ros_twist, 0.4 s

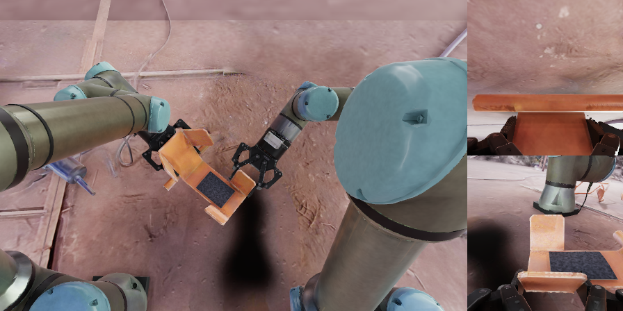R 300 -3 57, -68 60 -42, 62 78 12, 63. L 350 141 87, -54 -67 -51, 78 -62 0, 81. Camera 76 8 766, 40 1 -92, 1 -100 -1

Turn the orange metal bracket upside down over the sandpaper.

right_twist: {linear: {x: 0.050, y: 0.008, z: -0.002}, angular: {x: 0.14, y: -0.11, z: -0.03}}
right_gripper: {position: 0.023}
left_twist: {linear: {x: 0.051, y: 0.001, z: 0.025}, angular: {x: 0.08, y: -0.06, z: -0.04}}
left_gripper: {position: 0.041}
